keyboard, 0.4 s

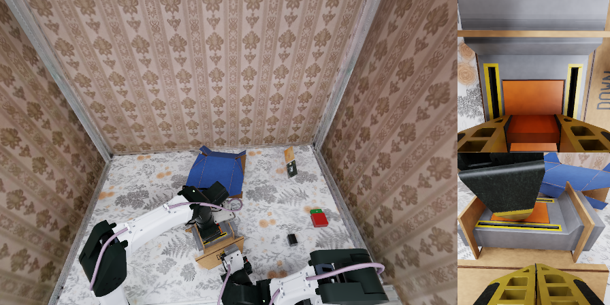R -15 792 248, -41 29 87, 90 -3 43, 0. L -75 776 325, 11 99 7, 44 1 -90, 36. Camera 896, -1 74 67, 100 1 0

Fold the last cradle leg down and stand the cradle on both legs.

L> w1 x36
